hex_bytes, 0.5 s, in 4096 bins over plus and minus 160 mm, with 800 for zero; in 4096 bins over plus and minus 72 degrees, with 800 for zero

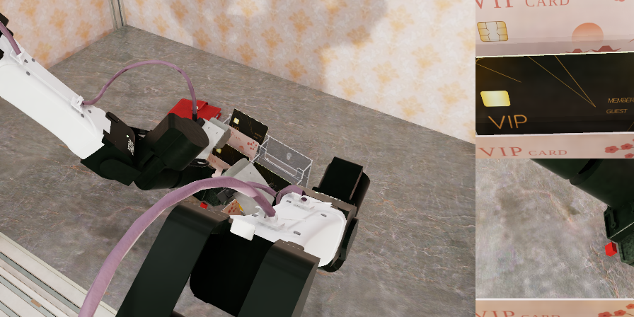R -16 526 432, -68 47 57, 64 0 76, 85. L -38 608 630, 55 56 62, 74 1 -67, 92. Camera 652, 0 68 74, 100 0 0

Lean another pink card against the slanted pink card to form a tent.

80080080080080080020581B806812800800800000
